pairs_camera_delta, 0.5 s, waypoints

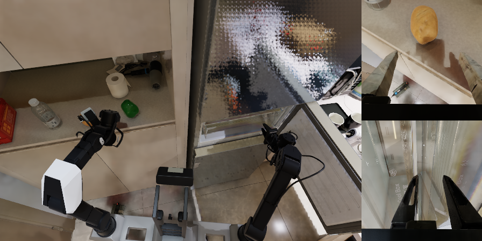R 463 38 1064, -16 -66 73, 7 73 68, 34. L -375 21 840, -59 -23 77, 73 -56 39, 89. Camera 1048, -1 -57 -82

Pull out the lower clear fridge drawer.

R: position x=-6 y=-11 z=+14 rotation rx=+0.9 ry=-1.8 rz=-0.6 grip=+1 | L: position x=+0 y=+0 z=+0 rotation rx=-0.1 ry=+0.0 rz=+0.0 grip=+1
